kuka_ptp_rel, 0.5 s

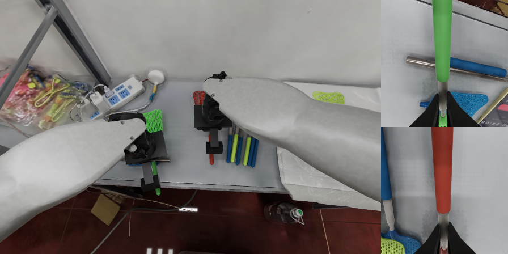R joints -57 -5 88 54 51 34 60, 632 119 49, 13 1 -99, -6 100 0, 8. L joints 50 56 -85 -93 -49 -23 56, 531 292 56, 14 5 -99, -30 96 0, 8. Torso joints -248. Base. Head 0 58. Camera 373 154 572, 43 5 -90, 6 -100 -2

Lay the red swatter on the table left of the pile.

R: PTP_REL {A1 -0.16, A2 -0.17, A3 -0.03, A4 0.27, A5 -0.13, A6 -0.09, A7 0.22}
R: GRIP(0.0)
L: GRIP(0.0)
